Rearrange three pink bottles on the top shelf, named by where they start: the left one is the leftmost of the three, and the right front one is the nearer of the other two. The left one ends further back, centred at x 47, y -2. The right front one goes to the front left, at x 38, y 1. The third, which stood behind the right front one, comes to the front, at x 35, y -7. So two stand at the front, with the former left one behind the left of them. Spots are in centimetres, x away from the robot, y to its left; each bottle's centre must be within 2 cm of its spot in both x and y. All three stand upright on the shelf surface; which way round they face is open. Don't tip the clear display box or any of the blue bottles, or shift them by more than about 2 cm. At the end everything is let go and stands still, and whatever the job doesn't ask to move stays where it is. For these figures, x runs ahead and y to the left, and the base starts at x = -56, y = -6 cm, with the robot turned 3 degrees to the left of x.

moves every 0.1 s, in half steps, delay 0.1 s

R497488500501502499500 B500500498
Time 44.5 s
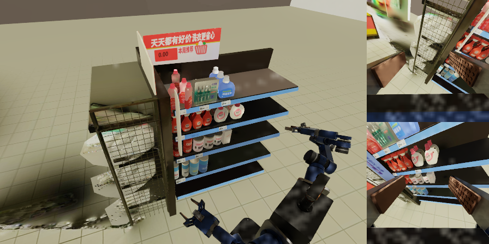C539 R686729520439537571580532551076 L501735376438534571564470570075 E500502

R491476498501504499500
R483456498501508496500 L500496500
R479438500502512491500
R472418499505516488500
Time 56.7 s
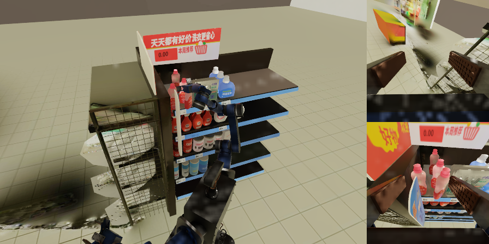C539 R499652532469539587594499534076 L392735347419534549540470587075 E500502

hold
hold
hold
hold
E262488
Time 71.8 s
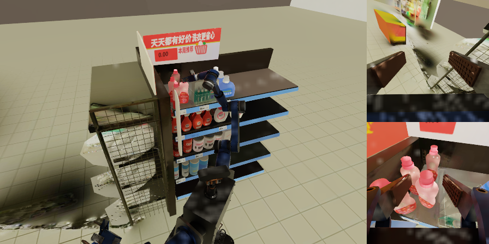C539 R502662575452547574584500555058 L391735346419534548539470587075 E453500

R488514520
R494506509
hold
hold
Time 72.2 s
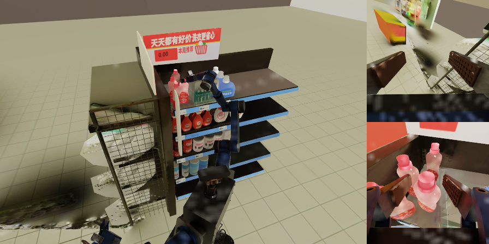C539 R500664579452548573583499555058 L391735346419534548539470587075 E453500

hold
R500500500500500500460
R500500500500500500460
R500500500500500500460
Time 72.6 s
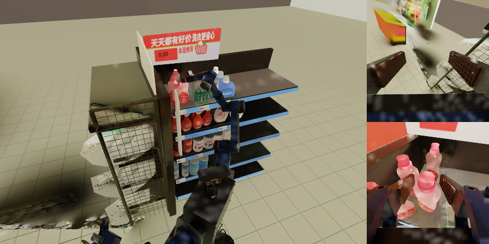C539 R500664579452548573583500555042 L391735346419534548539470587075 E453500

R500500500500500500467
R500500500500500500467
R500500500500500500467
R502492498
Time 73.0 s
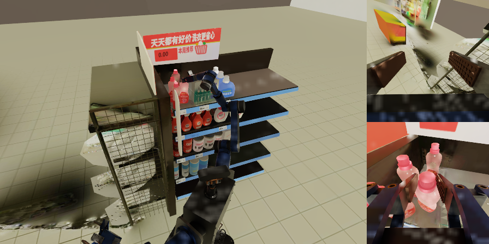C539 R500664579452548573583500555035 L391735346419534548539470587075 E453500

R505482497
R503478495
R504478493502500502490
R503486495
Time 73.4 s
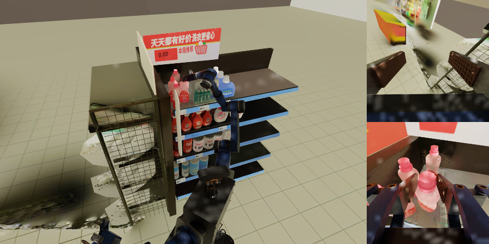C539 R500661578452548574584500555035 L391735346419534548539470587075 E453500

R502496498
hold
hold
R506498491
R514496481500500498490
